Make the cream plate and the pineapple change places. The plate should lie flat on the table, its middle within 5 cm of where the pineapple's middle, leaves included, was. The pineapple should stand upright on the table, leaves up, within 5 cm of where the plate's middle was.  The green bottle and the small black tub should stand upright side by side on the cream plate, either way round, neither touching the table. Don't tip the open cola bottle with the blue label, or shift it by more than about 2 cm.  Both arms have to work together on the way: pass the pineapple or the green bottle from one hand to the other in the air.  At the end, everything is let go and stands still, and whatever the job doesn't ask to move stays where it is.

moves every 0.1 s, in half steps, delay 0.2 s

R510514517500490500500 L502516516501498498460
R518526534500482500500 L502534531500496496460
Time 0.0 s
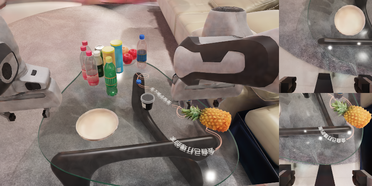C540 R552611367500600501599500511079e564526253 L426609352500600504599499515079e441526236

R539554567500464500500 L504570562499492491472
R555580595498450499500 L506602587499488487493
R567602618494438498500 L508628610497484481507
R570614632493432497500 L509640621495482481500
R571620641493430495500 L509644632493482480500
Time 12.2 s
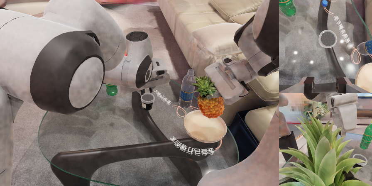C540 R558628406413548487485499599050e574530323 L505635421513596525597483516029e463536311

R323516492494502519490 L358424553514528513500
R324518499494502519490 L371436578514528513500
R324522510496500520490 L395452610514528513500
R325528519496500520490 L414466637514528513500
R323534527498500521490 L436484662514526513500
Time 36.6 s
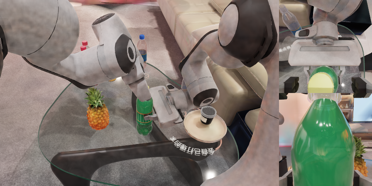C540 R506641393403514479479501598062e566536334 L510616393541591509521500402073e447522290

R498488495 L499506502
R499490493 L499506502
R499490493 L499504502
R499490493 L499478502
R499492493 L501450503
R528496496 L476428501
R555500499 L450412496
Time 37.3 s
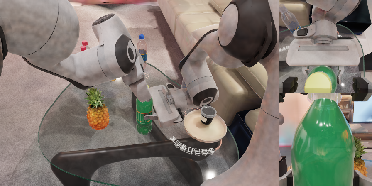C540 R506640394403514479479500598062e566536334 L509616393541591509521500402075e446522289

R606506510 L408432491
R648508519 L378456485
R677510529 L360482477
R687514536 L354498471
R685518540 L357502468
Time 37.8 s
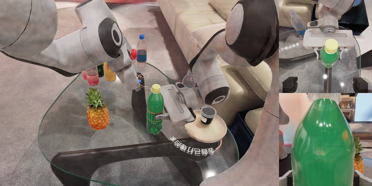C540 R524639394404516478478500597062e571536334 L495606393541591509522500402075e443520281

R680526542 L363500466
R677530543 L364498466
R677532545498498506490 L366496467
R646548540498498506490 L383496470
R617564537498498506490 L399496472
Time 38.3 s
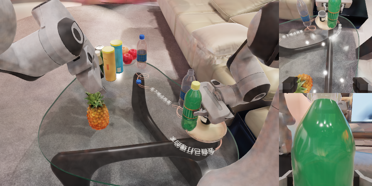C540 R559639398403516480480499598062e583541336 L467608390541591508522499402075e439519275

R567578526498496506490 L438496478
R530586521498496506490 L470494483
R508576517498496506490 L491494485
R501562513498496504490 L498494488
R502550512 L498494488
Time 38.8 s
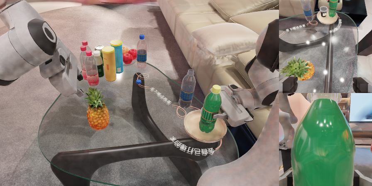C540 R574649401403515481481500598062e592550341 L455608388542590509523499403075e437519271

R502542512 L498494490
R502532512 L497494492
R500528511 L496496494
R500524511 L497498497
R500522511
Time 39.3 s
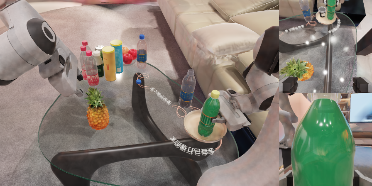C540 R574653402403514480480500598062e593554344 L455607387542590508521499402075e437519271

R498522510
R499522508
R499522508
R499518506
R500510504
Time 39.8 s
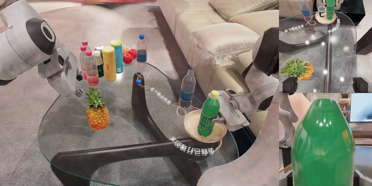C540 R574655402403514480479500598062e593555345 L455607386542591508521499402075e437519270

R501504503
hold
hold
hold
R501502498500500500516
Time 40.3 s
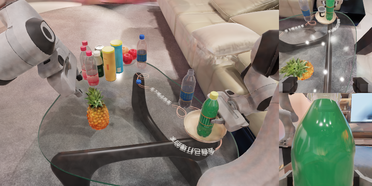C540 R574656403403513479479500598062e593557346 L455607386542591508521499402075e437519270

R501502498500500500516
R501502498500500500516
hold
hold
hold
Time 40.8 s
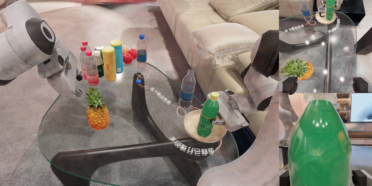C540 R574656403403514479479500598078e594557346 L455607386542591508521499402075e437519270

hold
R524498504
R551496508
R583490515
R606484521
R608484522
R601488523
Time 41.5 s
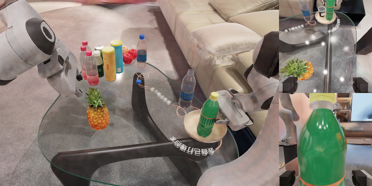C540 R581654404403515479479498598078e596559345 L455607386542591508521499402075e438519270

R567494517495500502500
R536498513495498502500
R513500510493498501500
R503498508493498501500
R500496504493498501500
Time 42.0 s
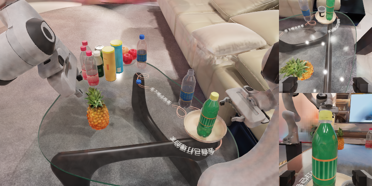C540 R594653406403515481480497598078e602563345 L455607386542591508521499402075e438519270

R500494504495498502500
R500496504
hold
hold
hold
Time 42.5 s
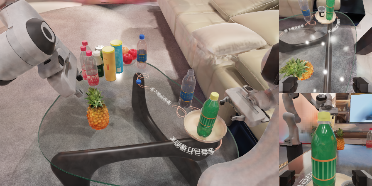C540 R594653407403514479479500598078e602565346 L455607386542591508521499402075e438519270

hold
hold
hold
hold
hold
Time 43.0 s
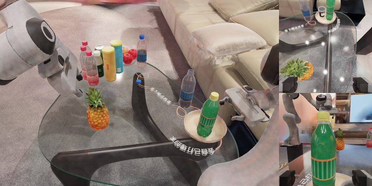C540 R594653407403514479479500598078e602565346 L455607387542591508521499402075e438519270

hold
hold
hold
hold
hold
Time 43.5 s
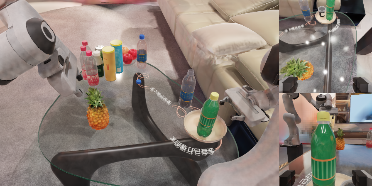C540 R594653407403514479479500598078e602565346 L455607387542591508521499402075e438519270

hold
hold
hold
hold
hold
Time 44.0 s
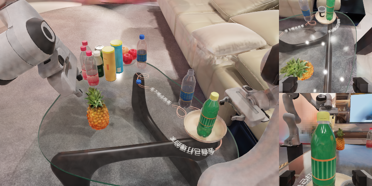C540 R594653407403514479479500598078e602565346 L455607387542591508521499402075e438519270

done
